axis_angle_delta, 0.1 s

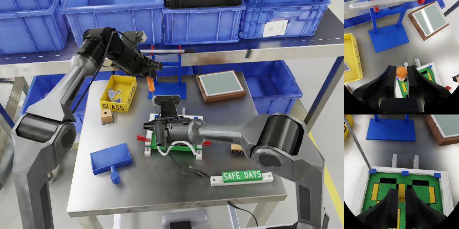R 367 -15 67, 70 -11 -70, -10 -99 5, 9. L 465 49 184, 38 -43 -82, -44 -86 25, 16. Camera -196 19 736, 67 -4 -75, -7 -100 -2

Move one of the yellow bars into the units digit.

right position: -0.1 -1.1 0.8; rotation: -0.71 0.07 0.70 7.4; gripper: 0.0
left position: 0.4 -0.1 0.7; rotation: -0.87 -0.39 0.30 1.6; gripper: 0.0
